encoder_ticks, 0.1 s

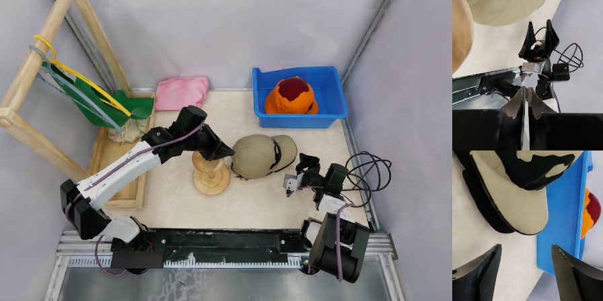R joints -23 61 10 13 -52 -105, 287 -306 91, 75 54 -38, 46 -3 89, 62. L joints -45 84 80 -40 13 -84, 242 -28 273, 35 -65 -67, 40 -55 74, 0. Camera -166 -38 983, 50 2 -87, 1 -100 -2
1787,2744,2165,2195,1451,849,62,1540,2998,2953,1596,2193,1097,0

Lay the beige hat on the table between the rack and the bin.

1860,2798,2159,2307,1511,913,62,1540,2998,2953,1596,2193,1097,0
